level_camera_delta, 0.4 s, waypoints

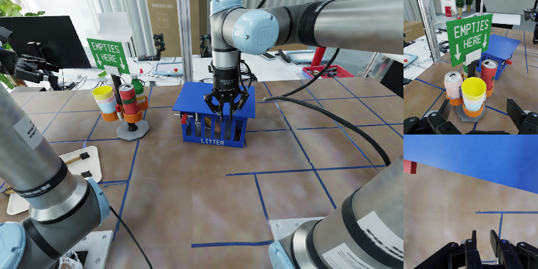R 72 408 512, 6 99 -11, 100 -5 8, 26. L -499 314 650, 78 51 37, 44 -2 -90, 84. Camera 651, -1 68 73, 100 2 0

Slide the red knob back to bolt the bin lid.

R387544574542521499499 L500500500500500500501
